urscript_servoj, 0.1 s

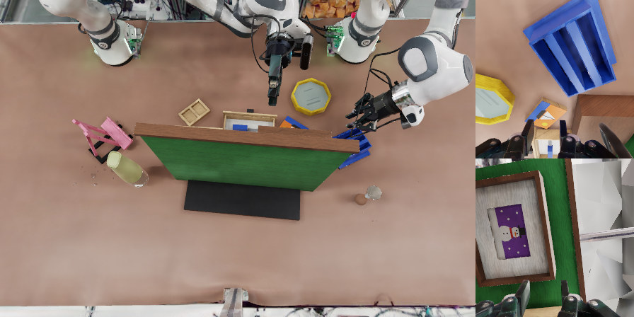R joints 52 41 31 -83 -108 85 35, 455 113 372, 98 -17 -5, 3 -12 99, 38. L joints -10 -5 7 -148 -46 134 -54, 416 408 152, -4 -51 -86, 100 -8 0, 31. Camera 870 30 1042, -34 -1 -94, 0 100 -2
servoj([0.9036, 0.7115, 0.5429, -1.4454, -1.8779, 1.4825, 0.6161]) # right
rq_move(142) # right
servoj([-0.1821, -0.0921, 0.1167, -2.5841, -0.8001, 2.3396, -0.9432]) # left
rq_move(164) # left

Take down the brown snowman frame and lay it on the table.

servoj([0.9744, 0.8847, 0.4810, -1.1758, -1.9922, 1.5829, 0.4254]) # right
servoj([-0.1792, -0.0934, 0.1159, -2.5716, -0.7647, 2.3301, -0.9573]) # left
rq_move(163) # left
